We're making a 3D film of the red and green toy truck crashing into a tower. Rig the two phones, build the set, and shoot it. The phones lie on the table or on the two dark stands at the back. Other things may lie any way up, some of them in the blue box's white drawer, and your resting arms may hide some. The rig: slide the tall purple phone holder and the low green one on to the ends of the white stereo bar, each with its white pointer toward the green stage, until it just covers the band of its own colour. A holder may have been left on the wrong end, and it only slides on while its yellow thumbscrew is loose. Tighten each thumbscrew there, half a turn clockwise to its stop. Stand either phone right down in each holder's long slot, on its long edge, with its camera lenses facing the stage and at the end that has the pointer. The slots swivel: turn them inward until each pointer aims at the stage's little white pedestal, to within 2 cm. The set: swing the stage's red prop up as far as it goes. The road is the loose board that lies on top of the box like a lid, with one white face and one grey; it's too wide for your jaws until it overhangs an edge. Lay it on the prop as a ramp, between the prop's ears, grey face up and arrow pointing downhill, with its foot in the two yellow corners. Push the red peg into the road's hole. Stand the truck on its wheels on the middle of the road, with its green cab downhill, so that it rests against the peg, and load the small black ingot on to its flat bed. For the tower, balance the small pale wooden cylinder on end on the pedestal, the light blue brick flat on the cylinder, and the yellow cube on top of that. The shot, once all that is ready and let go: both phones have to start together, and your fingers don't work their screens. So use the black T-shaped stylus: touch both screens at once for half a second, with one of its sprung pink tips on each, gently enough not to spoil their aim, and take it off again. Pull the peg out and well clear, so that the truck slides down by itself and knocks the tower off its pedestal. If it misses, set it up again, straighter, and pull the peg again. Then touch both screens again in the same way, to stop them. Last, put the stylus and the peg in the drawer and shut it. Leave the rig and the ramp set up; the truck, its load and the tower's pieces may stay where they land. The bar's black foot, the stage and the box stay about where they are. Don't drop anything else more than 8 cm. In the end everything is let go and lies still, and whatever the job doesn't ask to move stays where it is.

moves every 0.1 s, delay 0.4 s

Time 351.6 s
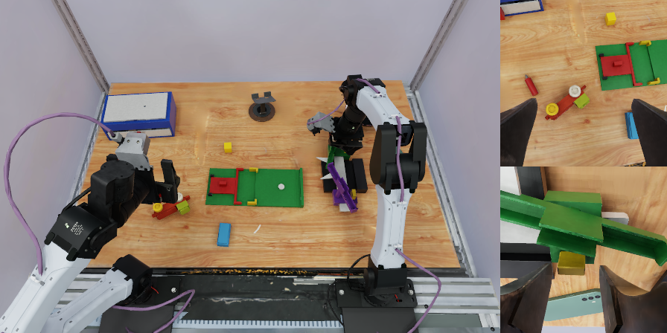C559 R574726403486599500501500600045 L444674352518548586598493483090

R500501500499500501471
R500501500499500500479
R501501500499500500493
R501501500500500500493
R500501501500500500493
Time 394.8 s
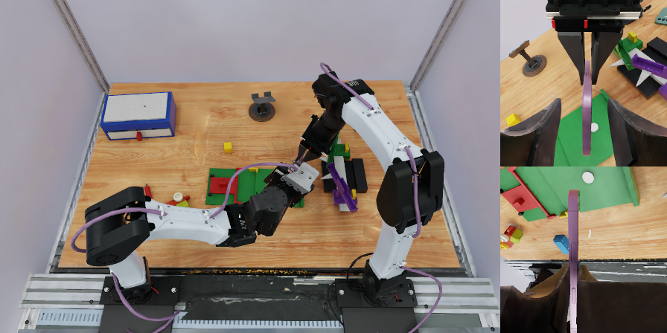C559 R530695373467594504581531451008 L525685359547512587581534451042

L494502492
R506495513501498495493 L496505496
R513489525503495490493 L497505496
R513490524503495490493 L497504496
R516495524505495489493 L498503496
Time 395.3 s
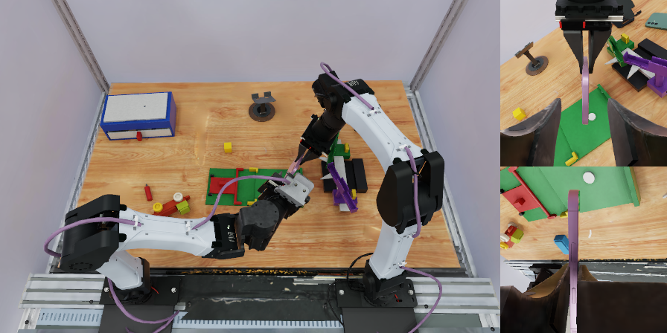C559 R530695374467594504581531451008 L522679352549510587581532451042

R518498523505496489493 L498502497
R519495532508496489493 L499500498
R517497531509497491493
R521499531510497490493
R524501532511497488493
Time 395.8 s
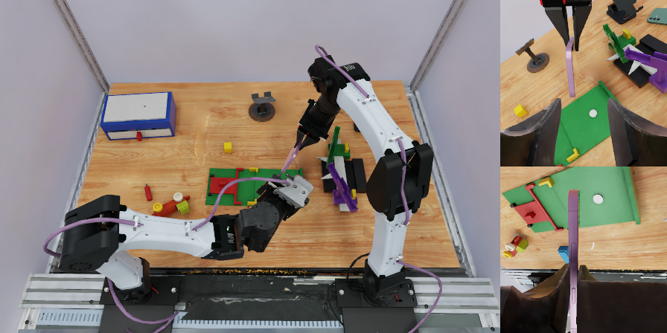C559 R530690386474596511586528458008 L522681351549511587580533451042

R525499538514497487493
R530501542516497486493
R533502544517497485493
R531501543518498486493
R535501544520498484493
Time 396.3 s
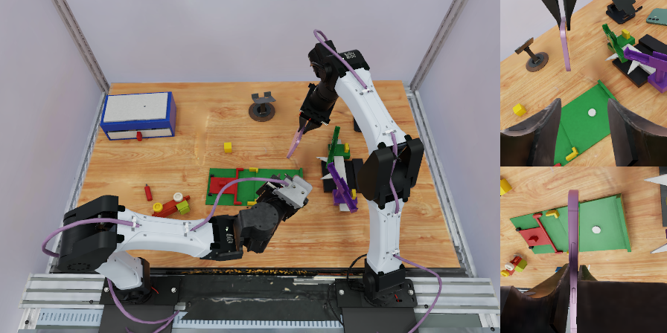C559 R535689399482596523590525464008 L521680351549511587581532451042

R538502544521498483493
R536504538519499484493
R540508523516500484493
R541506511514500485493
R538501504513500486493
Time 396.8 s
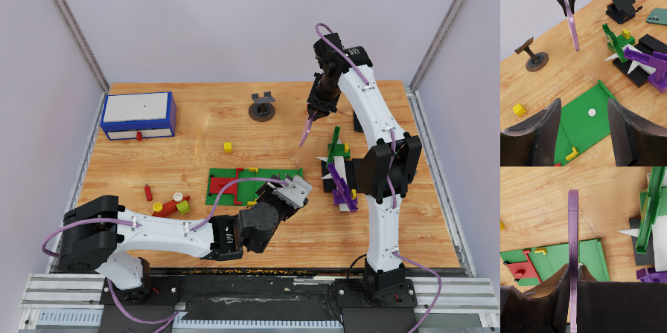C559 R544693411495592538594517471008 L521680351549511587581532451042

R533492502513501489493
R527489502513501491493
R522490499510501493493
R520492498508501494493
R518492499508501494493
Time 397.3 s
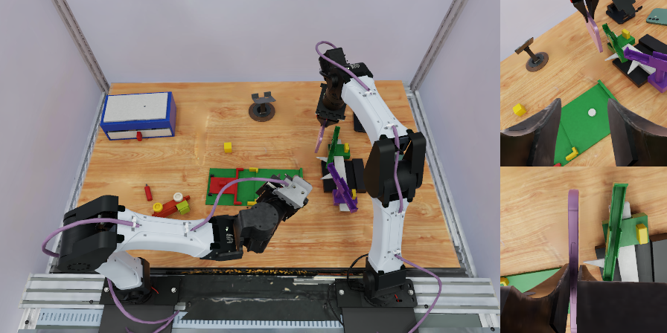C559 R554703411506591540596506473008 L521680351549511587581532451042

R518491499508502494493
R517490499507502495493
R516488500507502495493
R516489500507502495493
R516490498507502495493
